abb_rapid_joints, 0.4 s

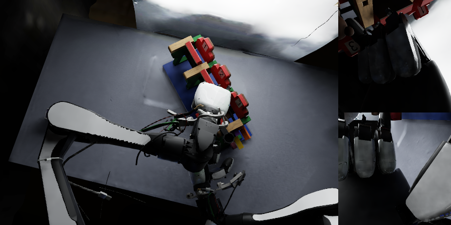R joints -60 -87 34 -149 -84 -15, 318 -74 120, 62 -24 -75, -58 -78 -23, 89, tips 39 130 73, 43 12 81, 26 78 11, 41 75 -2, 54 74 -18. L joints 7 -88 45 -105 -81 150, 397 -29 174, 1 -56 -83, 100 1 1, 28, tips 39 -98 75, 40 -43 78, 23 -72 15, 36 -75 1, 52 -72 -12. Camera 174 47 985, 24 6 -97, 25 -97 0
T_ROB_R: MoveAbsJ [-59.8,-86.7,33.7,-149.4,-84.0,-15.2], vmax, fine, tool0;
T_ROB_R: g_MoveTo 89.1;
T_ROB_R: Set_thumb [38.8,129.7,73.2];
T_ROB_R: Set_index [43.5,11.6,80.6];
T_ROB_R: Set_middle [25.7,77.5,10.6];
T_ROB_R: Set_ring [41.0,74.8,-2.4];
T_ROB_R: Set_little [54.0,73.6,-18.2];
T_ROB_L: MoveAbsJ [6.9,-88.3,44.7,-105.1,-81.3,150.4], vmax, fine, tool0;
T_ROB_L: g_MoveTo 27.7;
T_ROB_L: Set_thumb [39.5,-97.9,75.3];
T_ROB_L: Set_index [39.8,-43.4,77.9];
T_ROB_L: Set_middle [23.4,-72.4,14.5];
T_ROB_L: Set_ring [36.4,-74.7,0.7];
T_ROB_L: Set_little [52.5,-72.3,-11.7];

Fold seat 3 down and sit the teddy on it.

T_ROB_R: g_MoveTo 93.8;
T_ROB_R: Set_thumb [38.9,129.2,73.3];
T_ROB_R: Set_index [43.7,12.4,80.6];
T_ROB_R: Set_middle [25.6,77.5,10.5];
T_ROB_L: MoveAbsJ [9.1,-88.4,44.3,-102.0,-82.3,147.6], vmax, fine, tool0;
T_ROB_L: g_MoveTo 0.0;
T_ROB_L: Set_thumb [39.5,-98.0,75.4];
T_ROB_L: Set_index [39.8,-43.3,77.9];
